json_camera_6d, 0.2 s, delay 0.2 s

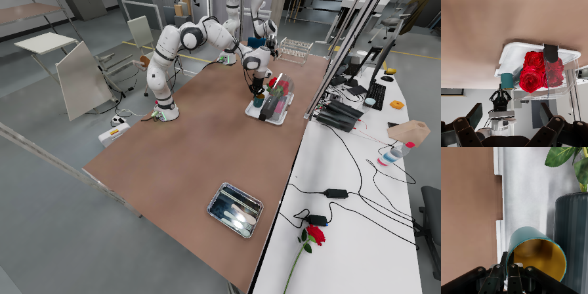R 278 -405 1239, 1 59 80, 89 36 -28, 6. L 439 -787 1399, -15 97 -17, 98 13 -11, 88. Camera 861, -1 -60 -80
{"right": {"position": [0.278, -0.405, 1.239], "rotation": [0.455, -0.718, 0.527, 0.891, 0.361, -0.276], "gripper": 0.006}, "left": {"position": [0.439, -0.787, 1.399], "rotation": [0.085, 0.181, 0.980, 0.985, 0.135, -0.110], "gripper": 0.088}}

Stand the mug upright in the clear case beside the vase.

{"right": {"position": [0.284, -0.409, 1.225], "rotation": [0.478, -0.709, 0.519, 0.878, 0.380, -0.290], "gripper": 0.000}, "left": {"position": [0.426, -0.799, 1.392], "rotation": [0.089, 0.207, 0.974, 0.983, 0.142, -0.120], "gripper": 0.088}}
